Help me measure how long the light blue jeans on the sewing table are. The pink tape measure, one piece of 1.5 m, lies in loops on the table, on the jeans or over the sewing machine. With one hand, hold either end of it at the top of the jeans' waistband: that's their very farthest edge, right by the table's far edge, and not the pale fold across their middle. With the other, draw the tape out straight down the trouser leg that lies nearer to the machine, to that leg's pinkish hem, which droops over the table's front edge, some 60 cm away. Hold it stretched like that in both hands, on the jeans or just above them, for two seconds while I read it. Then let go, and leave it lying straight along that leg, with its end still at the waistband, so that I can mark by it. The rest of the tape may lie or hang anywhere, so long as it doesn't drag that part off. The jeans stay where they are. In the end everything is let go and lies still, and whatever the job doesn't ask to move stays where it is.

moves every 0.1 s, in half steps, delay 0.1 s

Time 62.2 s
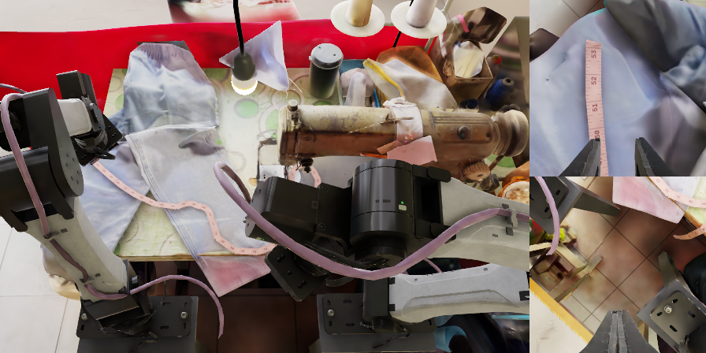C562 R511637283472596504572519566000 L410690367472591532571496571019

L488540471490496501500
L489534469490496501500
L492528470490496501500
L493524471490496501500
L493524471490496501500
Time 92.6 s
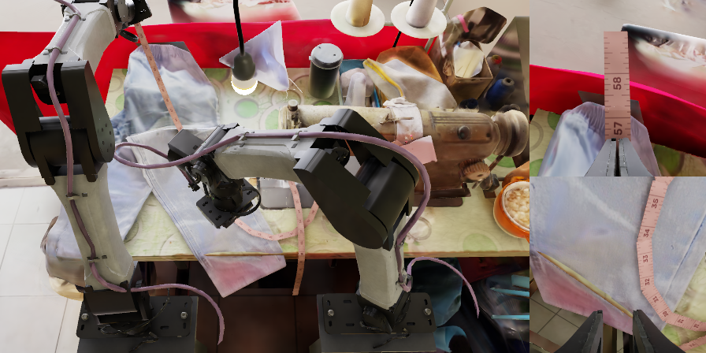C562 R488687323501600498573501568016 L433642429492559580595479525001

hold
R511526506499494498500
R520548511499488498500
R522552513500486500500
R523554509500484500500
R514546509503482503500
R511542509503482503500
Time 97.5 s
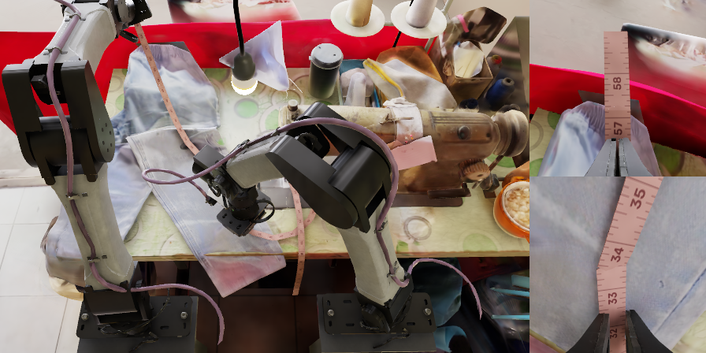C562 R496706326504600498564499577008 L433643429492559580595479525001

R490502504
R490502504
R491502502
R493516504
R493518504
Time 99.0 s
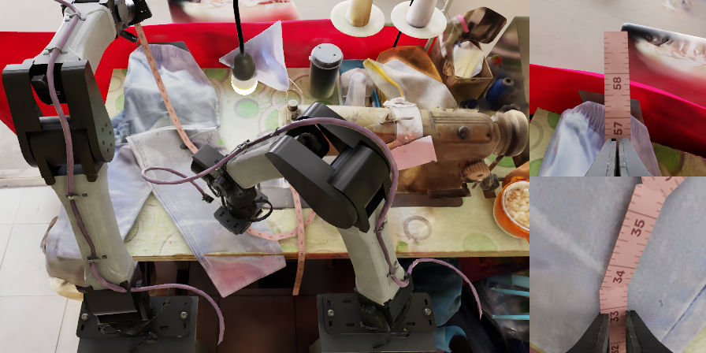C562 R493706328500600501564499577001 L433643429492559580595479525001

R508538488495500497500
R508536488495500497500
R508536488495500497500
R508536488495500497499
R508536488495500497499
R508536488495500497499
R508536488495500497499
R500500500500500500499
hold
R500500500
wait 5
R499484493 L503518503
R499466487 L507536508
R499460474500506500499 L512562514494500500499
R498456464500512500499 L514584517490500498499
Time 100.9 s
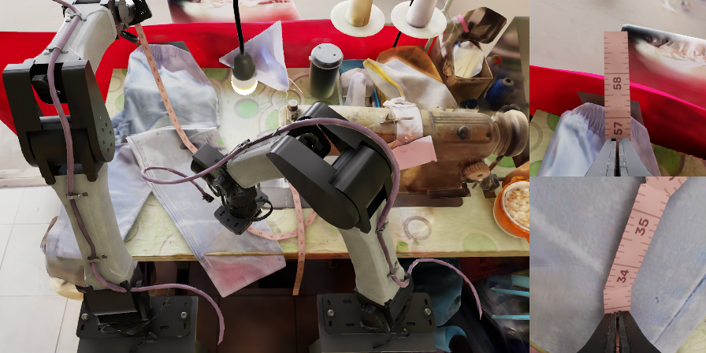C562 R493704328500600501564499577001 L433645430492559580595479525001

R499470453499520498499 L521598518482500497499
R505488445496528495499 L524594519478502496499
R509496452496528495499 L519560515483500496499
R509498455496530495499 L517554514480500496499
R506496455497534497499 L519560510478500496499
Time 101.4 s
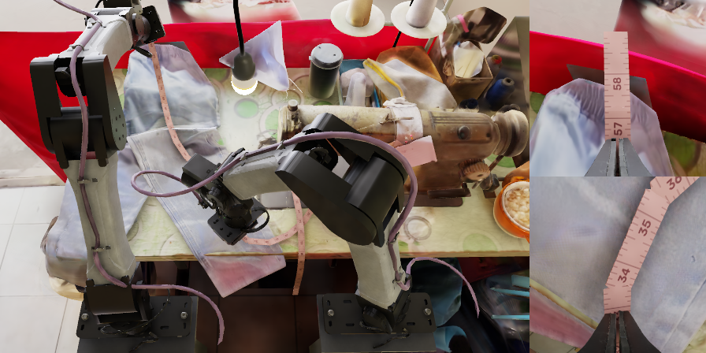C562 R492701320500600501573499569001 L436663433495569572594480526001

R503494460499530498499 L519558510479502494499
R503496458497532500499 L523580502473502494499
R501496459497532500499 L524586497471502494499
R503496463499530498499 L521572500473502494499
R500500466500526500499 L522566494476502494499
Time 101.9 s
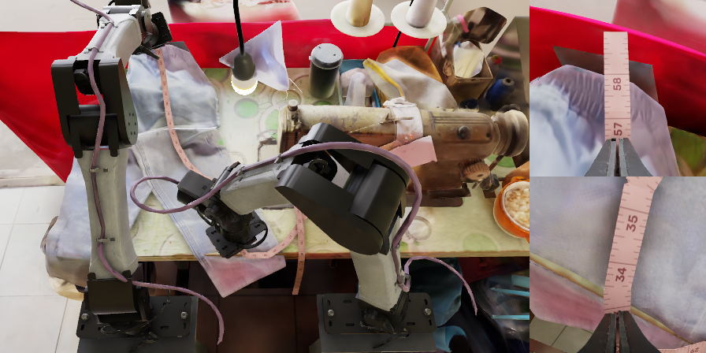C562 R491701312502600499583499555001 L439675438496577564594481528001

R503502470500522500499 L519558491478502496499
R505504475500518500499 L516548491482502494499
R504506478501512502499 L513544494486502496499
R503508482501508502499 L512540489489500496499
R504508483 L511536491492500497499
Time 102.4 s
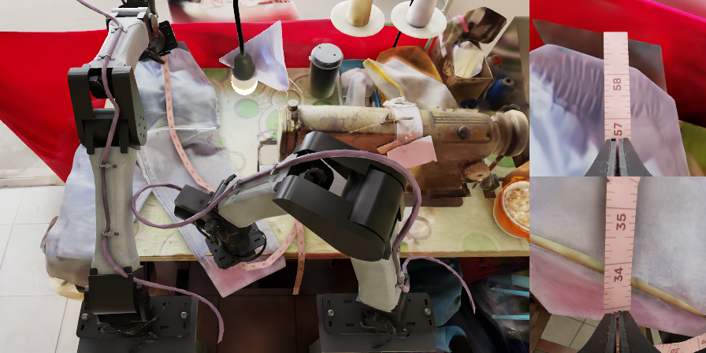C562 R492703307503600499588498547001 L440683439498582558594482529001

R501506489 L510526494495500497499
R502506490 L509526495
R504510489 L507528496
R507512486 L509532498
R508514485 L509536498
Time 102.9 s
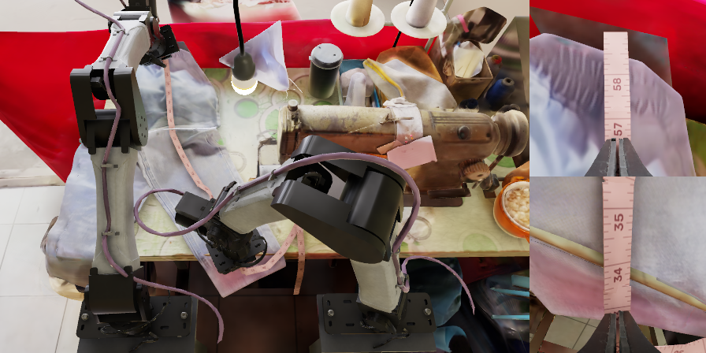C562 R492705306501600499589499546001 L440686439498582557594482529001

R508512488 L509532498
R506508492 L507524496
R506506495 L507518496
R507506496 L507516496
R509506495 L507516496
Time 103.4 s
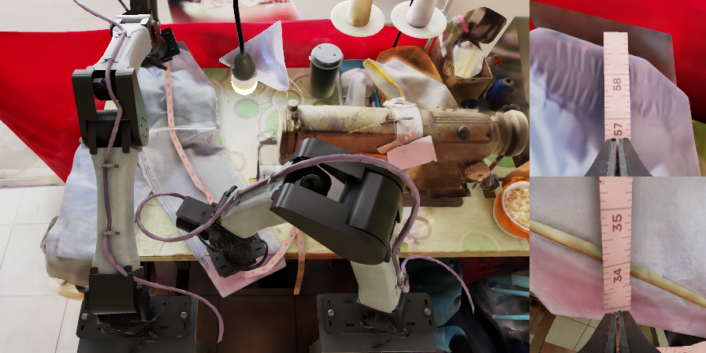C562 R492705305501600499589500546001 L440688439498582557594482529001

R509506495 L509516495
R509504495 L507514496
R505502496 L506514495
R503502497 L505510496
L502506496
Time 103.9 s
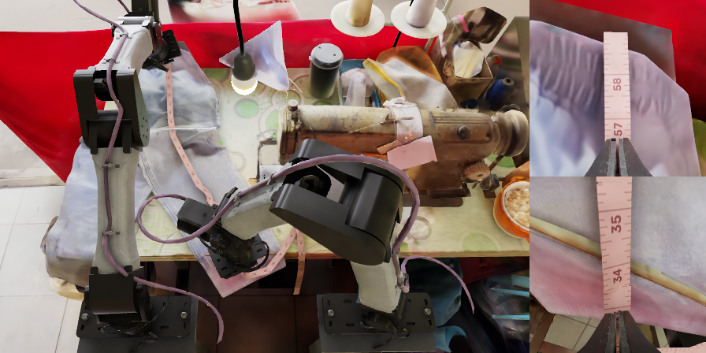C562 R492706304501600499589499546001 L441690438499583556594481529001

hold
hold
L498494501
L498494501
L498494501
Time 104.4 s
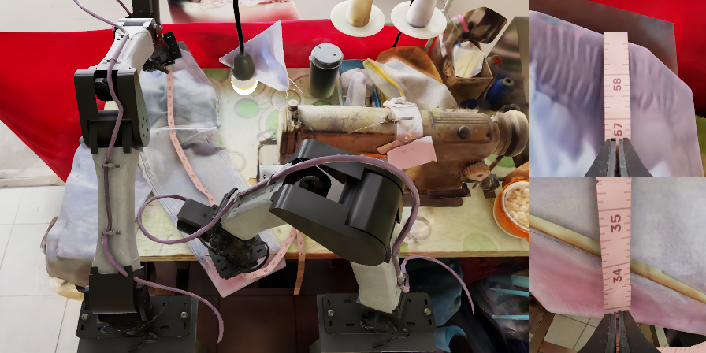C562 R493706304501600499589499546001 L441690438499583556594481529001

L498494501
L498494501
L498494501
L498494501
L498494501
L498494501
L498496501
L498496501
L498494501
L498496501
L498496501
R503500495 L498496501
R505500488 L500496500
R507500483 L501496502
R504498483 L500496503
R504496489 L498494504
R505494488 L500492506
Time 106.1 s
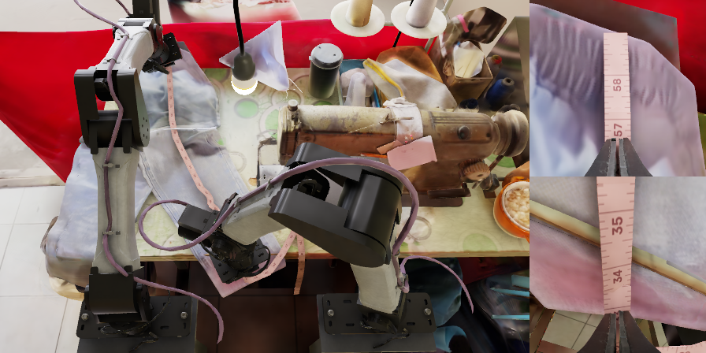C562 R493707302502600500589499546001 L441691437499584554594482530001

R508492485 L499492508
R511492480 L501494507
R515490474 L499492508
R507486483 L498496504
R507488481 L497496505
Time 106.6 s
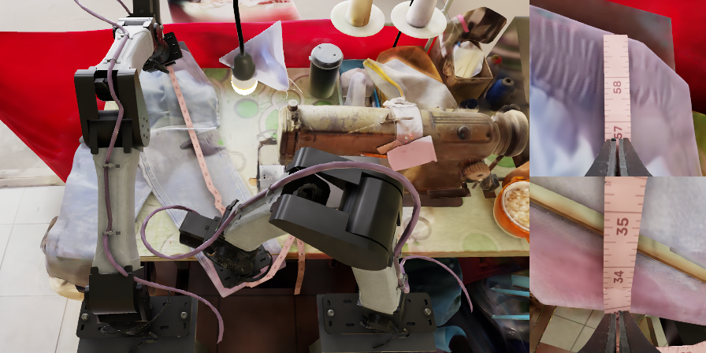C562 R494708300502600501589498546001 L442690437500584555594481529001

R510490478 L497496505
R509490479 L497496505
R500500500500500500499 L497496505
R500500500 L495496504
L495496504
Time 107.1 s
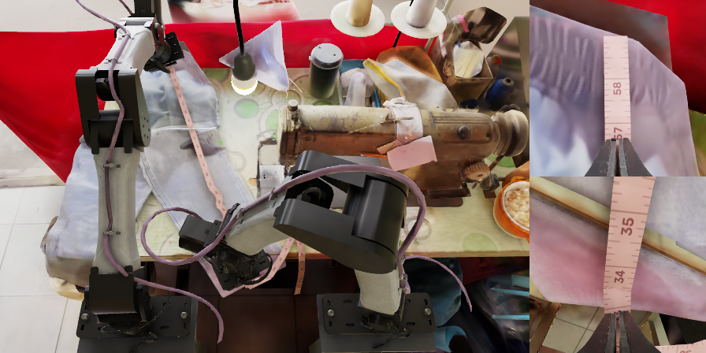C562 R493707300500600503589499546001 L443690438501584555594481528001

L497498503
R505500496 L496498501
R505500496
R505500496
R505500496
R505498496
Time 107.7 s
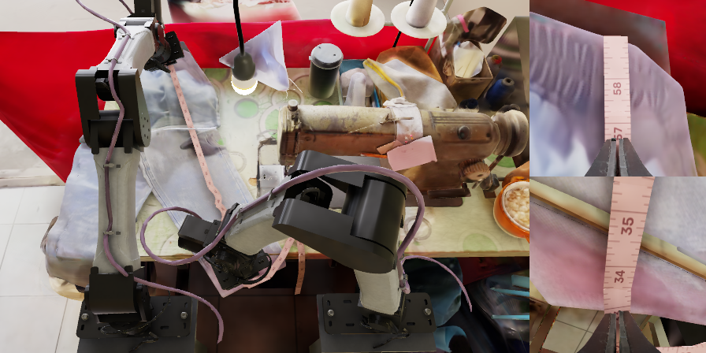C562 R493707300500600503589499546001 L443690438500583556594481528001

R506500495
R506500495
R505500493
R503500495
R503500495
R503500495
R503500495
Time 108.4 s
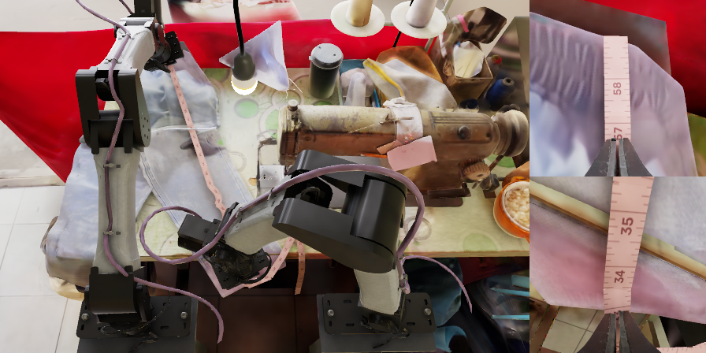C562 R493707300501600503589498546001 L443690438500583556594481528001

R503500497
R503500497
R503500497
hold
hold
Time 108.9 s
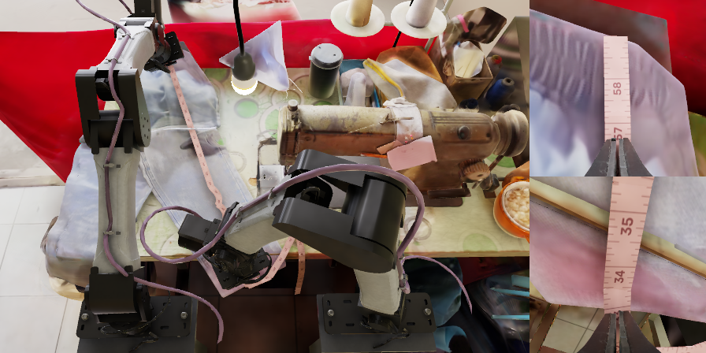C562 R494707300501600502589498545001 L443690438500583555594481528001

hold
hold
hold
hold
hold
